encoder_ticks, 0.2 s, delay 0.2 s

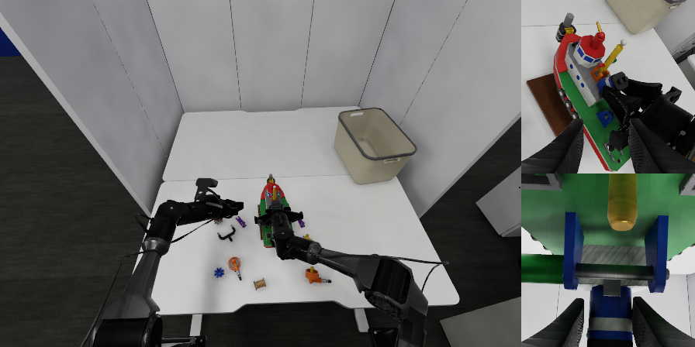R joints 55 116 -83 -70 46 -84, 408 16 191, 84 3 -54, -5 100 -3, 36. L joints 1 83 -67 -58 56 43, 361 151 301, 46 -70 -55, -49 -72 50, 34. Camera -45 70 929, 65 0 -76, -3 -100 -3
2668,3365,1102,1250,2567,1098,36,2056,2987,1290,1384,2685,2537,34

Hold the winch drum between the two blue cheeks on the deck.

2671,3347,1098,1243,2564,1094,36,2056,2987,1290,1384,2685,2537,35
